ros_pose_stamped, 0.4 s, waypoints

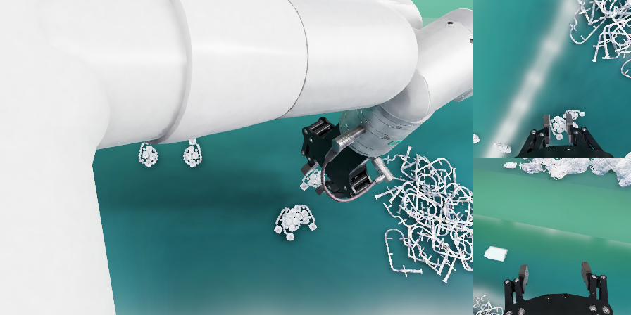R 461 -326 145, 79 19 -58, 25 -97 3, 71. L 369 -46 51, 1 1 -100, -86 -51 -1, 20. Camera 144 209 703, 34 -23 -91, -8 -97 21
right_pose: {position: {x: 0.4614, y: -0.3258, z: 0.1446}, orientation: {x: -0.881, y: -0.120, z: -0.456, w: 0.047}}
right_gripper: {position: 0.0706}
left_pose: {position: {x: 0.3686, y: -0.0459, z: 0.0511}, orientation: {x: -0.868, y: 0.496, z: -0.004, w: 0.005}}
left_gripper: {position: 0.0204}

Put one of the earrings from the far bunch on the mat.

left_pose: {position: {x: 0.4009, y: -0.0184, z: 0.0511}, orientation: {x: -0.699, y: 0.714, z: -0.019, w: -0.010}}
left_gripper: {position: 0.0139}
